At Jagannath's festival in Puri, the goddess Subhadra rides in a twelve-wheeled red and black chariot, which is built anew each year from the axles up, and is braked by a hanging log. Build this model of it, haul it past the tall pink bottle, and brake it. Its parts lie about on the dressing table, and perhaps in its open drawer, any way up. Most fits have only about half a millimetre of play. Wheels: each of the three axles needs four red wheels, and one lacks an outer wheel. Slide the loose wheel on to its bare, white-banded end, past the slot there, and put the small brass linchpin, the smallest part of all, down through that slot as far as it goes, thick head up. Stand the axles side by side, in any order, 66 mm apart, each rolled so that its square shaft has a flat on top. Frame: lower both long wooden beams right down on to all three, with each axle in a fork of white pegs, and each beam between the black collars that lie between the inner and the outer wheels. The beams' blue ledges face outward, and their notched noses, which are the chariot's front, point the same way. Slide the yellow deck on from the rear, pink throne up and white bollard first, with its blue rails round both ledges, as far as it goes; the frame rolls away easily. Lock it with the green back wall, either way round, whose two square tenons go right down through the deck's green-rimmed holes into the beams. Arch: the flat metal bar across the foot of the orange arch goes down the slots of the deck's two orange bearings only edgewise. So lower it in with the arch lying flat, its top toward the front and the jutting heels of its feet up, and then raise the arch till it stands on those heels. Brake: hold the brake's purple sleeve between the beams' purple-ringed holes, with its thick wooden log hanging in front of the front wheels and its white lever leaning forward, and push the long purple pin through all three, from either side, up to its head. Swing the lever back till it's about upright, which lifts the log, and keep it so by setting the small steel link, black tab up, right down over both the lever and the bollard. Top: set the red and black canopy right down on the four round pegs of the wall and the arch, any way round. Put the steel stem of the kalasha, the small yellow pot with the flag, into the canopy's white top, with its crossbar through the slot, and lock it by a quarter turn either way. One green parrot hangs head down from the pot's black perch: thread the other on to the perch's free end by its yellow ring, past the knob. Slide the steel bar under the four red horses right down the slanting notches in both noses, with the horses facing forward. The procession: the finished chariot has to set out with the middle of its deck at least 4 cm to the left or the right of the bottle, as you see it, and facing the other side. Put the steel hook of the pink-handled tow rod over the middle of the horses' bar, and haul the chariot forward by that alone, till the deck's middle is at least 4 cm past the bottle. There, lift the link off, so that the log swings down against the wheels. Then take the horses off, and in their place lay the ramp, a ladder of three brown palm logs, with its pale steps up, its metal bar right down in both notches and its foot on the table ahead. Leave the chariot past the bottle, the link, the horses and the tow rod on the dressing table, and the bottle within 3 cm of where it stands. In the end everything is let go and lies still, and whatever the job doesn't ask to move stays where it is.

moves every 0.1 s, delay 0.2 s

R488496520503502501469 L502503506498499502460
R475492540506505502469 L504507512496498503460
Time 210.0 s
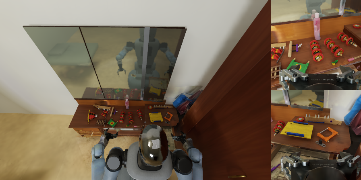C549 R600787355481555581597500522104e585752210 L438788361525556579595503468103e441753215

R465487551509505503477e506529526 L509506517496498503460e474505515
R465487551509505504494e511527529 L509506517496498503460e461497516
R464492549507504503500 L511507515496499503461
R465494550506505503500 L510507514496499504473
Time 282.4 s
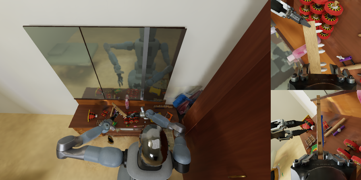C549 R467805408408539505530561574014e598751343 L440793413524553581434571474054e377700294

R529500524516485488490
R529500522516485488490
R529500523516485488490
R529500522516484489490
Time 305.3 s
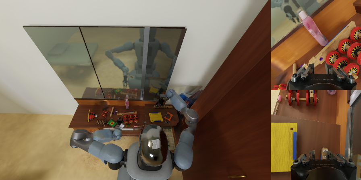C549 R565798442463593506491490599028e614710352 L452809406504549587575557466030e384717314

R525509504504504488500 L494504498508508506500e498505492
R516509502503503490500 L494505497506506505500e498505492
R513507501503503492500 L493505498505504505500
R509504501502502495500 L497501500504504503500
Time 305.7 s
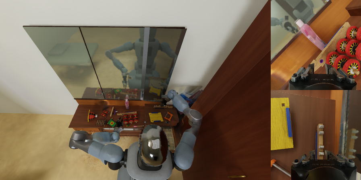C549 R580801445482597515498484599028e619707349 L452810405511539591566566464030e383718312

R505503501 L496503499502502502500
R502501501 L497502500
L498501500
hold
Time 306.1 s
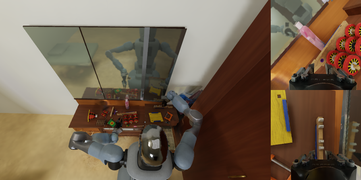C549 R584802445488598518499482598028e619707349 L451810405513536593562570464030e383718311

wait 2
R498508502
R497516503499499499500
R497520502
R498519503
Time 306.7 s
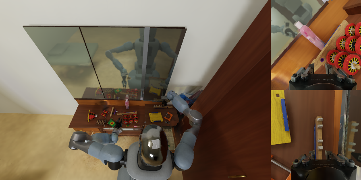C549 R583804446488598518499482598028e618708349 L450810405513535593562570464030e383718311

R500517504
R500517503
R500512502
R500507500
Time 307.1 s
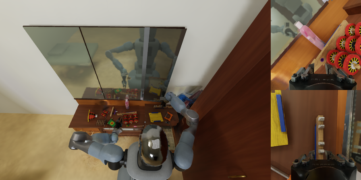C549 R582811448489598517498483598028e615711351 L450810405513535593562570464030e383718311

R500503500500500500471
R499501500500500500471
R499501500500500500482
R500501500500500500487
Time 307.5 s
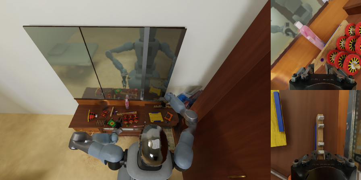C549 R582813448489598517498483598016e614713352 L450810405513535593562570464030e383718311

R500501500500500500487
R500501500500500500487
R499490497
R499480494
R499473493
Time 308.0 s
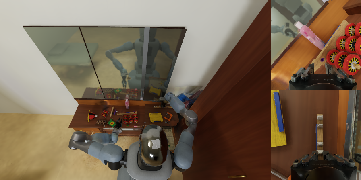C549 R582813448489598517498483598014e614712352 L450810405513535593562570464030e383718311

R499471494
R499482496
R499492500e503502498
R500498500e500505499
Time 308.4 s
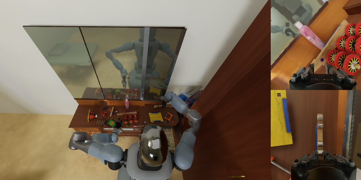C549 R582805445489598517498483598014e618708350 L450810405513535593562570464030e383718311

hold
R501498500
R501498500
R500498500
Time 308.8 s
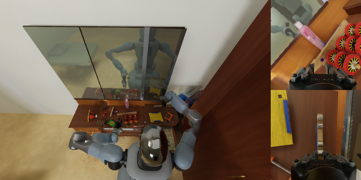C549 R582804445489598517498483598014e619709349 L450810405513535593562570464030e383718311

hold
hold
hold
hold
